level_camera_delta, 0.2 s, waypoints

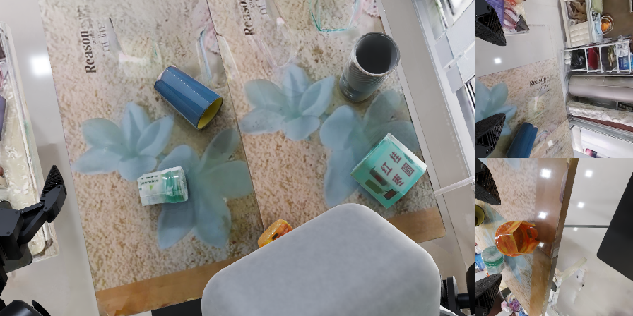R 114 1030 23, -66 68 32, -66 -31 -69, 92. L -325 876 153, 5 57 82, 100 -2 -5, 92. Camera 1103, 0 98 18, 100 0 0

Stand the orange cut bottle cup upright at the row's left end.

R493509505500493500500
